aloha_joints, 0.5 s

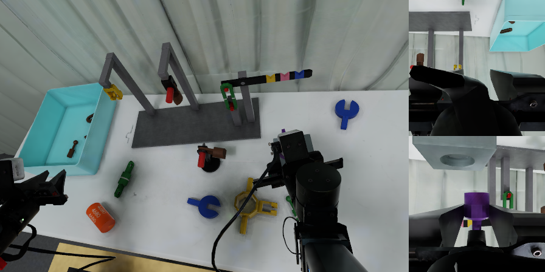R joints 4 101 34 45 -13 -6, 435 -170 151, 85 33 -41, -35 93 0, 32. L joints 14 42 24 -9 7 3, 289 321 245, 88 13 -46, -15 99 0, 44. Camera 165 -189 705, 45 32 -84, 20 -95 -26
[0.251, 0.734, 0.422, -0.157, 0.120, 0.061, 0.52, 0.071, 1.756, 0.594, 0.781, -0.232, -0.109, 0.38]

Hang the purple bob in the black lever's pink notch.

[0.251, 0.734, 0.422, -0.157, 0.120, 0.061, 0.53, -0.027, 1.807, 0.752, 0.691, -0.264, -0.114, 0.00]
